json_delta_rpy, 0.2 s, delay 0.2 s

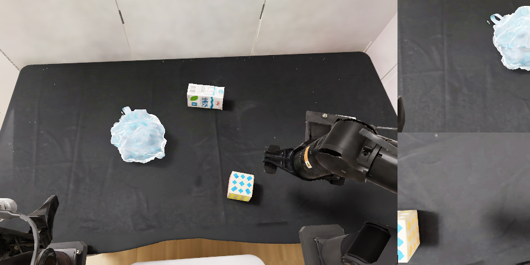R 170 -216 152, 22 -7 -97, -25 -97 1, 99. L 95 293 247, 79 -4 -61, -3 -100 2, 99. Camera -6 3 684, 45 -2 -89, -5 -100 0

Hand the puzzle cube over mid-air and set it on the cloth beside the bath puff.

{"right": {"position": {"x": -1.1, "y": 19.9, "z": -2.1}}}
